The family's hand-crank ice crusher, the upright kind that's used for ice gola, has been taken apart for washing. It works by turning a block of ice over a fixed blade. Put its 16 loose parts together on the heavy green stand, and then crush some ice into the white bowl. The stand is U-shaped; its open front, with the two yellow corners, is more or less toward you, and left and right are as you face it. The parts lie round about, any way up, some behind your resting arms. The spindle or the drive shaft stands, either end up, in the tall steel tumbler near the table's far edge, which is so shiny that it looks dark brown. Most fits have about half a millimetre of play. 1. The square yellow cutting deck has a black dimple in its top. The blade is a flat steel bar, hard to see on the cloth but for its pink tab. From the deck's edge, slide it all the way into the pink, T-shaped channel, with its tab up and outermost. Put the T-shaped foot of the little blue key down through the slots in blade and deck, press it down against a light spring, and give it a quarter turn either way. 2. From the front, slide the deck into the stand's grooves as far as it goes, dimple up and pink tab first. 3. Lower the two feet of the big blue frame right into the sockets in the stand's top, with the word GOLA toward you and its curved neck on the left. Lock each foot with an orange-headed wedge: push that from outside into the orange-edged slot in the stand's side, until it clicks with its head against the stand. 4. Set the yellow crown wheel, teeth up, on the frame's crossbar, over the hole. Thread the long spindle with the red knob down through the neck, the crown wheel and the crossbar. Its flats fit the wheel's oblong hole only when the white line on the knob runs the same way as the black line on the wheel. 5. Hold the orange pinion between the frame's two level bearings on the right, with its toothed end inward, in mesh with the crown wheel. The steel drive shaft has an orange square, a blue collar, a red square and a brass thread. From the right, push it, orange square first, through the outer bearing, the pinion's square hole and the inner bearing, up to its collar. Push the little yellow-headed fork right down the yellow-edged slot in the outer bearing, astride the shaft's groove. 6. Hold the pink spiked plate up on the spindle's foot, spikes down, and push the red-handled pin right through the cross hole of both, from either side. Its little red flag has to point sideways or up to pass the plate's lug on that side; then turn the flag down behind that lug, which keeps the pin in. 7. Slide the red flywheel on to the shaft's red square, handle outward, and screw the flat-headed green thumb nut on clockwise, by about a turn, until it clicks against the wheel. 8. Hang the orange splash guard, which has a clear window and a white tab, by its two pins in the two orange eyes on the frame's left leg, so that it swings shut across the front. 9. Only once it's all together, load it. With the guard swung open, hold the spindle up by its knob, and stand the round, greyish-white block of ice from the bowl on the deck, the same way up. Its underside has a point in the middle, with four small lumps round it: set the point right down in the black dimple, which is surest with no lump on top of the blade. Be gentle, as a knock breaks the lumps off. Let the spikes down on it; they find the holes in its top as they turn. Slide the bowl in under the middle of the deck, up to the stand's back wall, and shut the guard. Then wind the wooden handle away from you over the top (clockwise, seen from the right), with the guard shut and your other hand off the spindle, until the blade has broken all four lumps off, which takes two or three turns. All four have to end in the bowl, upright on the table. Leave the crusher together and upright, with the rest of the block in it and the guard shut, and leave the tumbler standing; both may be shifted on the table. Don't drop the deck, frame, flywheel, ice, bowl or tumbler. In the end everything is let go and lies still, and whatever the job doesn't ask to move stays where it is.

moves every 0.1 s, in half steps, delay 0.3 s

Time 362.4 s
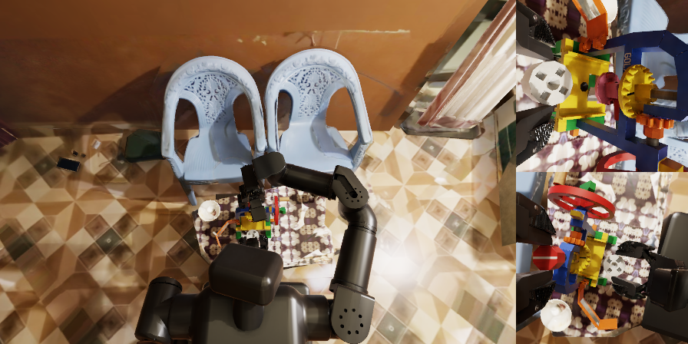C565 R489772342499600499404499472032e565692315 L489823321494565576600498509059e425763223

R498494506
R500494506
R500494504
R500494504
R500492504
R498490504 L501500509
R497488503499500502490 L502502516503502499490
R497488503 L502502527
R497488501 L500502530e494508536
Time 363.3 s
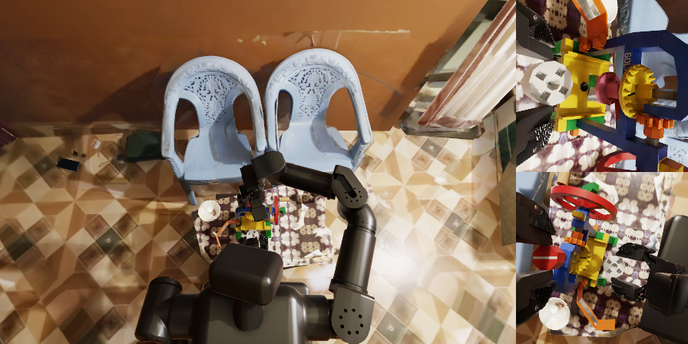C565 R489772342499600499405499470032e564691315 L490823321494565576600498509059e424763224

R497490501 L500498537e493508544
R497490501 L499498539
R497492501 L500500532
R497492501 L500502526
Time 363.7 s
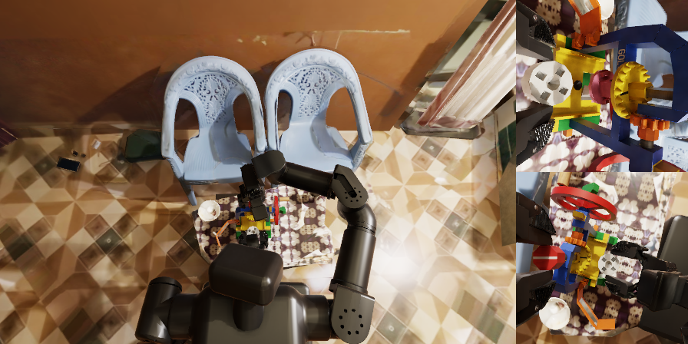C565 R489772342499600499405499470032e564691316 L490823326495564577600497509059e424764227

R497492501 L503500519
R497492501 L505498515e491502527
R497492501 L506500507e491502522
R497492501 L500498504
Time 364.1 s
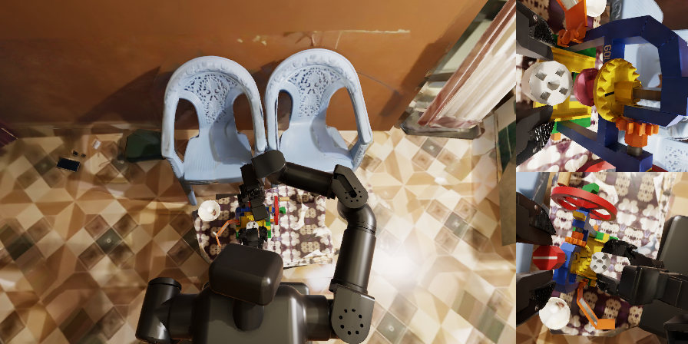C565 R489772342499600499405499470032e564691315 L489823332495564577600498508059e424765232

R497494501
R497496501
R497496501
R497496501
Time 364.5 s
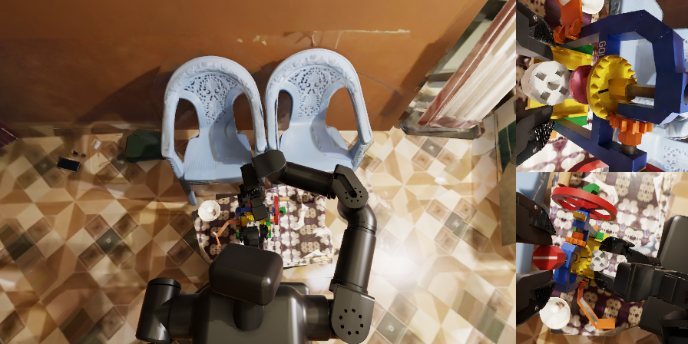C565 R489771342499600499405499470032e564691315 L490823333495564577600497508059e423765235

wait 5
R501502498 L500502506
L499502513497502501490
R501502498 L500502526
R502504496499498497490 L500496537
R502504496 L503496536e499502539
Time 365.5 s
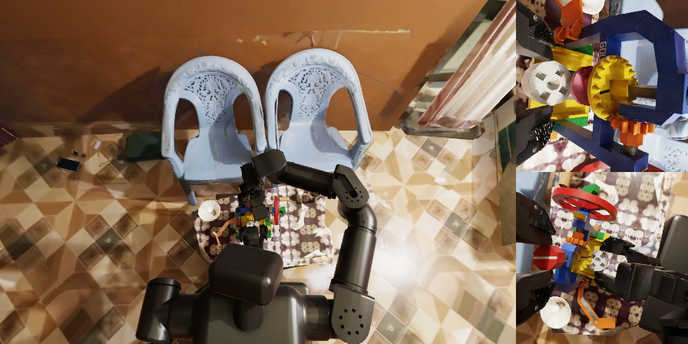C565 R489771342498600499405498470032e564691315 L490824333495564576600498508059e423765236

R501504498 L507494531e499502539
R503504497 L503496525
R503504497 L498498516
R502504496 L499500508
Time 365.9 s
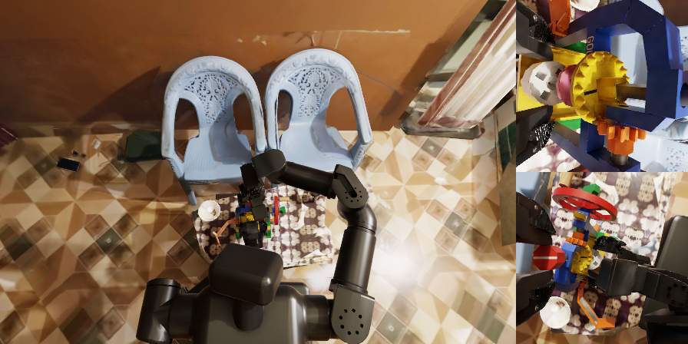C565 R489771342499600499405499470032e564691316 L489824339496565576600498508059e423766241

R502504496 L500498504
R503504497
R503504497
R502504496
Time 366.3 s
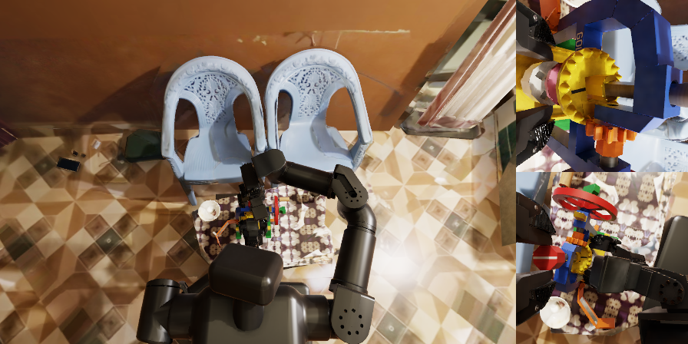C565 R489771342499600499405499470032e564691316 L489823341496565576600498508059e423766243

R502504496
R503504497
R503504497
R502504496
R502504496
R503506497
R503510497
R502512496
R502512496
R503512497
R503512497
R502512496
R502512496
R502512494
R502510494
R502510494
R504510495
R504510495
R502510494
R502510494
R504510495
R504510495
R502510494
R502510494
R504510495
R504510495
R502510494
R502510494
R504510495
R504510495
R502510494
R502510494
R504510495
R504510495
R502510494 L501500503
R502510494 L500500506
R504510495 L500500511
R504510495 L500500511
R502510494 L501502509e495498522
R502510494 L500504504e491498522
